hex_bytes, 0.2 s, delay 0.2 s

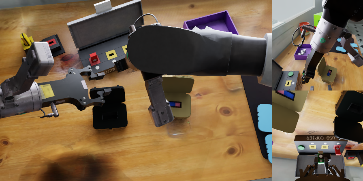R -13 662 327, -15 92 37, -92 0 -39, 15. L -78 602 245, 83 43 35, 39 0 -92, 34. Camera 812, 0 93 36, 100 0 0

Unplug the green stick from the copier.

8AA7C46F57F6809809FFF8097F88D48097FD806865
